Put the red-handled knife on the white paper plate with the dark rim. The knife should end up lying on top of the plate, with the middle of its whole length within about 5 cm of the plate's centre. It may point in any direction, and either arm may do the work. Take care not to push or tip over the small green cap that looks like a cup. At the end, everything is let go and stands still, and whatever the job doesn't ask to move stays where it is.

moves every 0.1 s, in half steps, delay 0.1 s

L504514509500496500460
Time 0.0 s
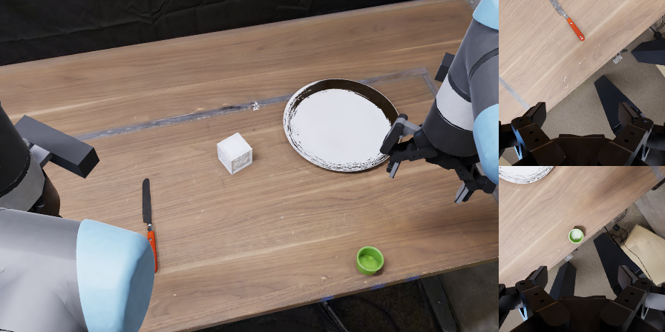C556 R563651339497600496590500456085 L444645311500600501588500453085

L506528518500492500460
L513562538500482500461
L518588550498474499476
L523614564498466501492
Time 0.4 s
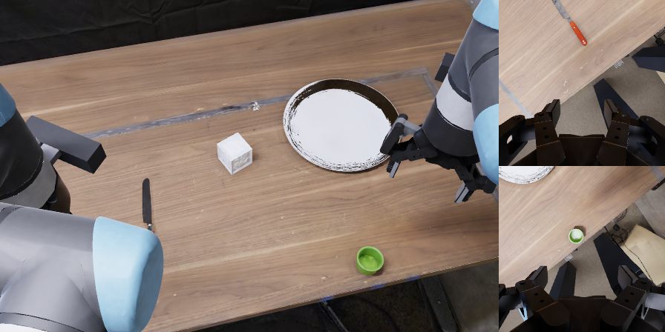C556 R563651339497600496590500456085 L446652316501600502591500460049

L523622568498464501500
L525630571498462501500
L525630569498464499500
L524632564496464499500
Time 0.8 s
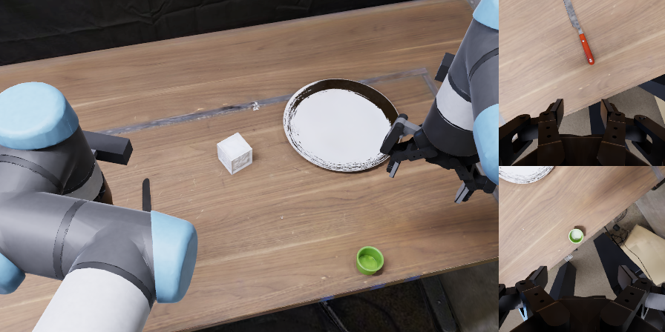C556 R563651339497600496590500456085 L450673329500600502598500482045

L523632562496464499500
L522632558496464501500
L521630553498464501500
L517614539498472501500
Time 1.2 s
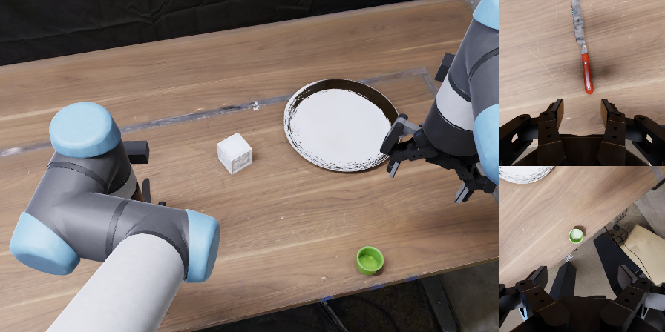C556 R563651339497600496590500456085 L454696341500600501600500505045

L511598528498480499500
L505570512498492499500
L503554503
L499528496
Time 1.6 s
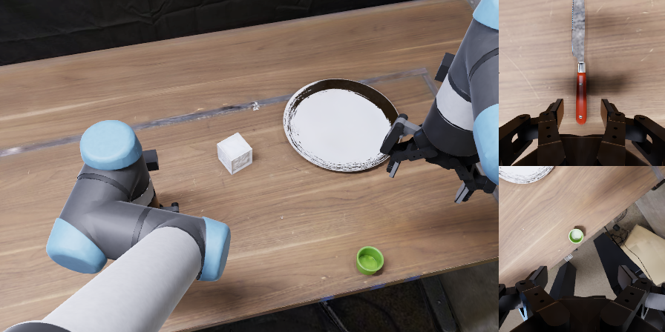C556 R563651339497600496590500456085 L456712347500600501599499516045

L500516494
L500506494
L500506494
L500506494
L500506494
L499504496
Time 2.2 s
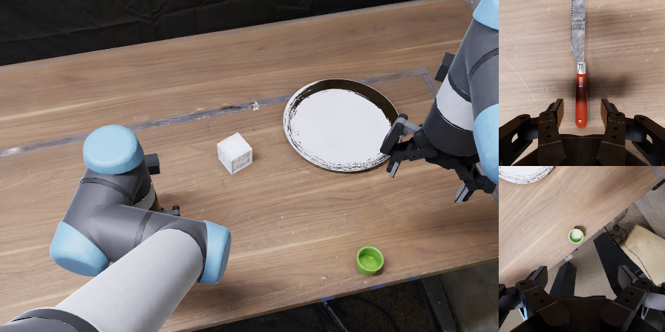C556 R563651339497600496590500456085 L456714347500600500599500516045

hold
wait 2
L500508500
L499516502
L499528504500502500500
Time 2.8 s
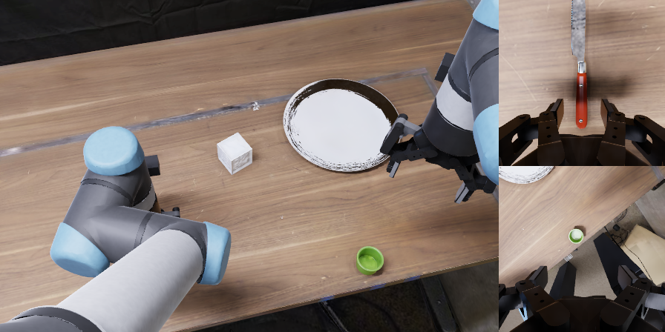C556 R563651339497600496590500456085 L456715347500600500599500516045

L497534503
L498530501
L498522501
L500510500
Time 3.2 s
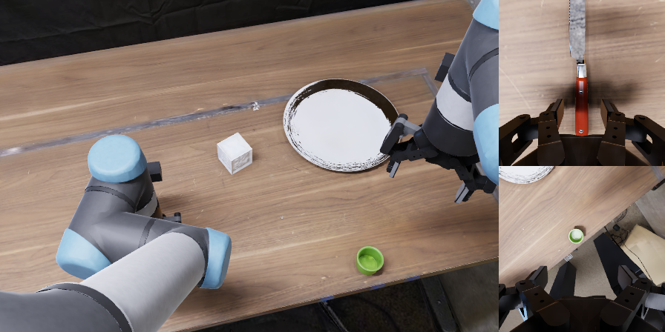C556 R563651339497600496590500456085 L456720347500600500599500515045

L500506500
hold
hold
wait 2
R519500505 L499498502500502500460
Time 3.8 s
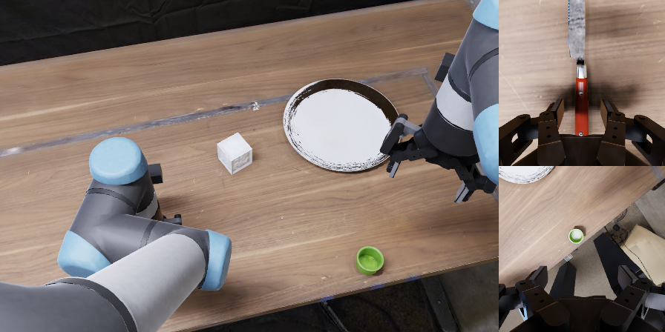C556 R563651339497600496590500456085 L456722347500600500599500515045

R537500510 L499498502500502500460
R568500516 L500498500500500500460
R584500520 L499498502500500500471
R576500518 L500498500500500500484
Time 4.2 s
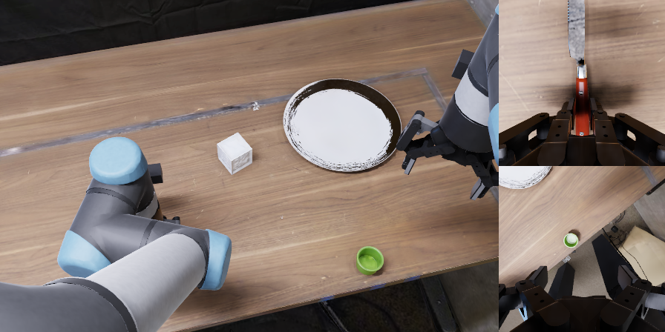C556 R571651341497600496590500456085 L456721347500600500599500515016

R554500514 L500498500500500500484
R527498507 L500480500500500500484
R514498504 L499460502
L505416505500510500490
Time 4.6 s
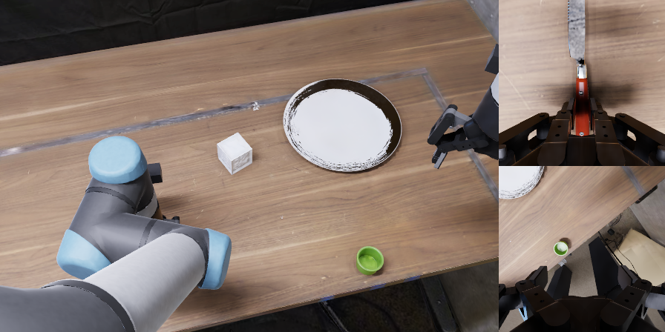C556 R579651343497600496590501456085 L456720347500600499599500515016

L510386511502518501490
L553396543502530501490
L591428571502536501490
L622468594500542500490
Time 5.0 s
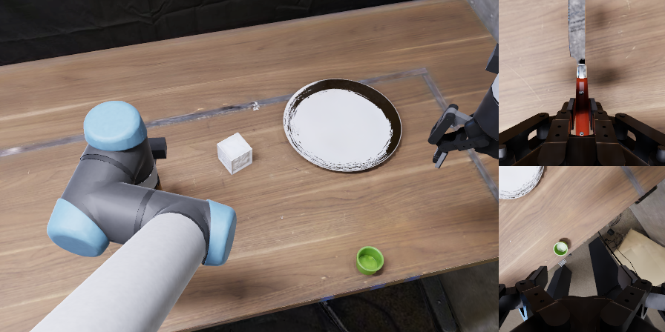C556 R580651343497600496590500456085 L461703351500600500600500502016

L622486596500542500490
L625500599500542500490
L625500597500540500490
L626500595500540500490
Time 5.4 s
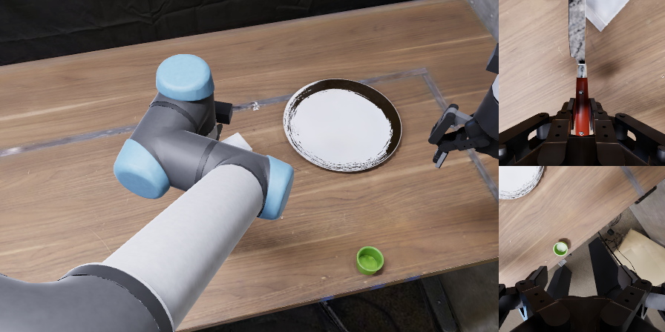C556 R580651343497600496590500456085 L484700369500600500597500476016

L626502595500540500490
L626502595500542500490
L626502595500542500490
L626502595500542500490
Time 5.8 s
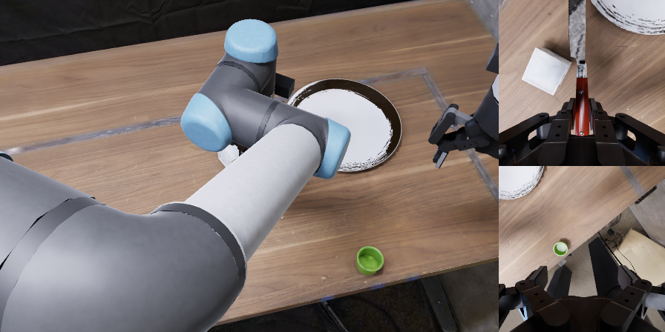C556 R580651343497600496590500456085 L506700387500600500588500452016

L626504595500542500490
L622516594500540500490
L621526592500540500490
L597546573499532502490
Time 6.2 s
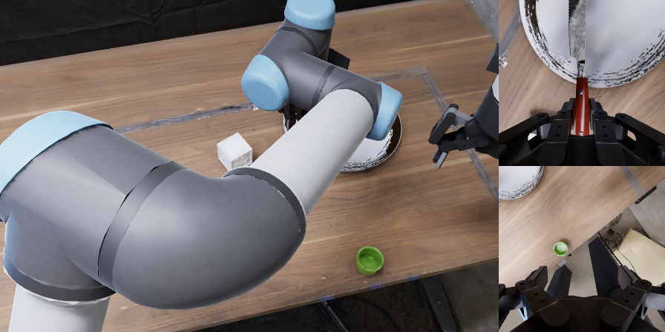C556 R580651343497600496590500456085 L529701404500600500572500431016

L576556555499524502490
L540558527498512501490
L523548514
L506528502
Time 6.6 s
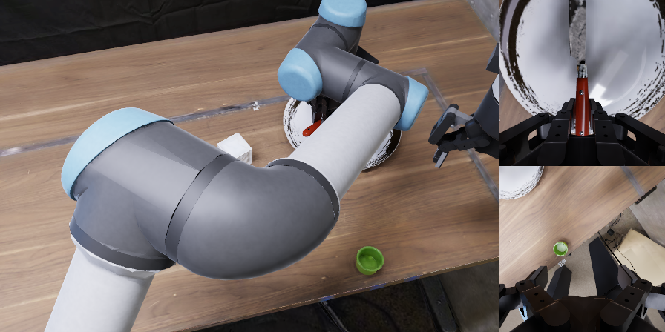C556 R580651343497600496590500456085 L541710414500600500562500422016

L503512503
hold
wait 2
L509508496
L516512494
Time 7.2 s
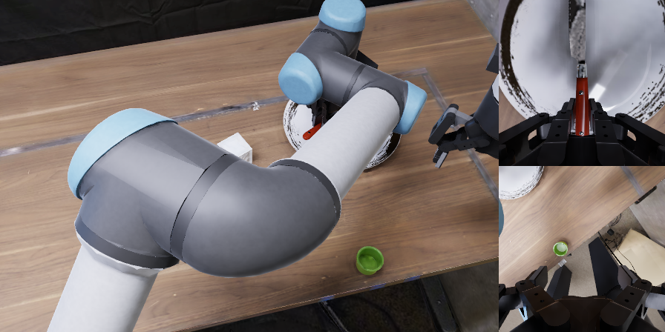C556 R580651343497600496590500456085 L541712414500600499562500422016

L514526493
L507538496
L503538497
L502530499
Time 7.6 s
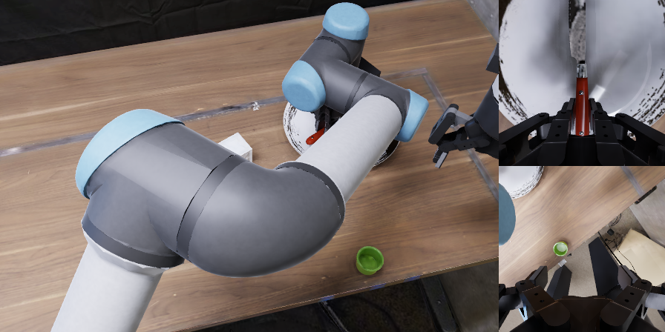C556 R580651343497600496590500456085 L543717413500600500562500422016

L501518498
L501510498
L501504498
L501504498
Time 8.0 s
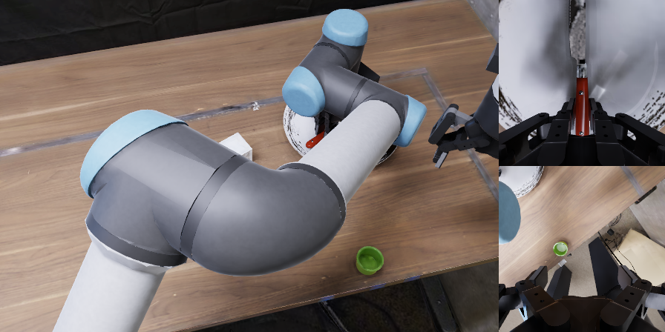C556 R580651343497600496590500456085 L544719413500600499562500422016

L501504498
L501504498
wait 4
L500500500500500500540
L500500500500500500540
L500500500500500500540
L500498500500500500540
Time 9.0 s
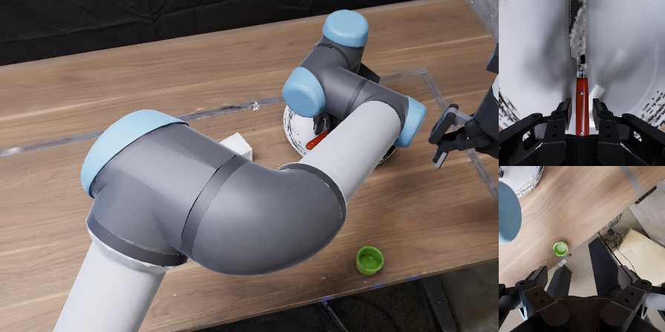C556 R580651343497600496590500456085 L544720413500600499562500422033

L500482500500500500540
L500464500500500500533
L500422500502500499519
L501388502502500499507
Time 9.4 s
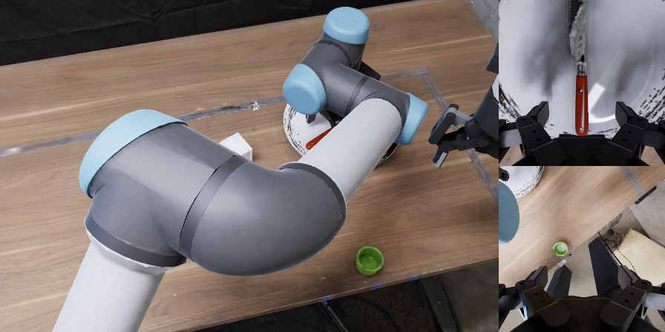C556 R580651343497600496590500456085 L543717413499600499562499422081

L501376502
L503384505
L501412504
L503432505
